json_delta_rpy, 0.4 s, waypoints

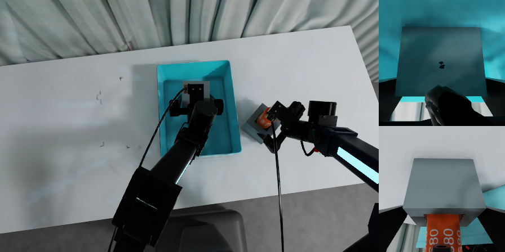R 432 -238 72, 43 43 -80, -70 71 1, 96. L 552 -6 65, 83 -6 -56, 8 100 0, 96. Camera 245 42 827, 26 -2 -96, -9 -100 0

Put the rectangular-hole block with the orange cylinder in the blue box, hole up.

{"right": {"position": {"x": 0.4, "y": -0.3, "z": 0.4}, "rotation": {"roll": -0.1, "pitch": -0.2, "yaw": 0.0}}, "left": {"position": {"x": -10.0, "y": 0.9, "z": 70.0}, "rotation": {"roll": 0.0, "pitch": -0.7, "yaw": 0.5}}}
